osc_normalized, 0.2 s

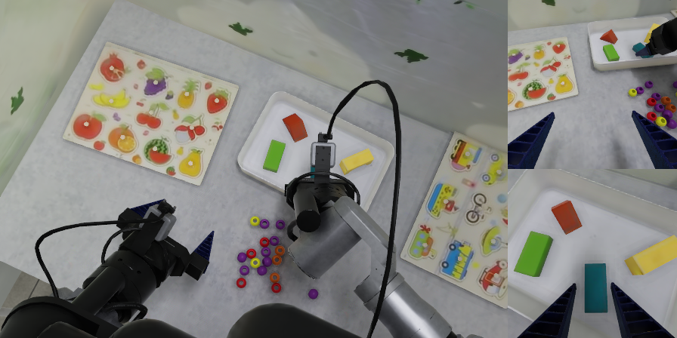R 432 38 19, 53 23 -82, 39 -92 0, 49. L 248 220 105, 81 -13 -58, -15 -99 0, 103. Camera 124 33 1119, 24 11 -96, 41 -91 0

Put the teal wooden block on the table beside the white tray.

[0.003, -0.001, 0.000, 0.006, 0.002, -0.003, 0.70, 0.000, 0.000, 0.000, 0.000, 0.000, 0.000, -1.00]
